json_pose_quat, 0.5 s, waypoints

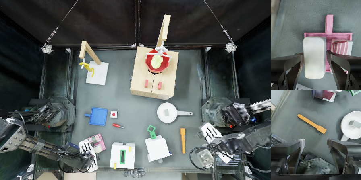R -114 -280 211, -14 22 -97, 85 53 -1, 42. L -198 244 39, -4 11 -99, 92 40 0, 38. Camera -1 1 881, 17 2 -98, 0 -100 -2
{"right": {"position": [-0.114, -0.280, 0.211], "rotation": [0.116, -0.481, -0.867, -0.061], "gripper": 0.042}, "left": {"position": [-0.198, 0.244, 0.039], "rotation": [0.047, -0.548, -0.835, -0.032], "gripper": 0.038}}

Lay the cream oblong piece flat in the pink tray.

{"left": {"position": [-0.196, 0.249, 0.034], "rotation": [0.046, -0.550, -0.833, -0.045], "gripper": 0.034}}
